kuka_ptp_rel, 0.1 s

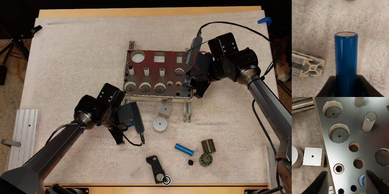R joints 20 93 -74 53 -29 -54, 358 -75 160, 15 57 -81, 96 -29 -3, 35. L joints -28 81 -46 52 9 41, 234 134 81, 7 -22 -97, -96 -26 -1, 18. Camera -22 7 992, 36 6 -93, 1 -100 -6

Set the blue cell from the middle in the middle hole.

R: PTP_REL {A1 0.02, A2 -2.59, A3 3.71, A4 -3.22, A5 -3.30, A6 0.48}
R: GRIP(36.2)
L: PTP_REL {A1 0.40, A2 0.94, A3 -0.93, A4 -0.98, A5 3.59, A6 1.86}
L: GRIP(0.0)
